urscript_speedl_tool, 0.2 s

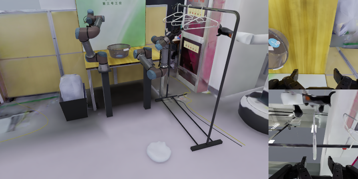R 477 325 1913, 79 -57 23, -28 0 96, 58. L -585 449 2513, -13 89 44, -95 1 -30, 88. Camera 1614, -1 47 88, 100 2 0

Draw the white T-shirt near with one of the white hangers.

speedl(in_tool([-0.004, -0.006, 0.068, 0.00, 0.01, -0.01]), a=5) # right
rq_move(95) # right
speedl(in_tool([0.000, 0.000, 0.000, 0.00, 0.00, 0.00]), a=5) # left
rq_move(0) # left
